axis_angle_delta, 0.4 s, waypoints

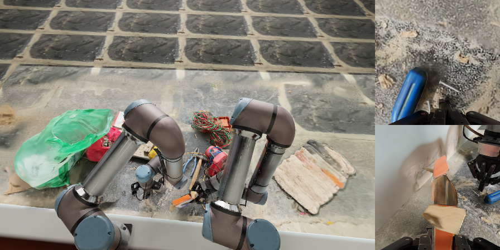R 243 -52 91, -29 71 -64, 93 37 0, 27. L 301 194 14, 0 1 -100, -96 28 0, 2. Camera -93 -15 1308, 57 -1 -82, 1 -100 2

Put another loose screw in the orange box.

right position: 0.0 0.0 0.0; gripper: 0.0
left position: 0.1 -0.2 0.2; rotation: -0.94 0.34 0.01 0.2; gripper: 0.0
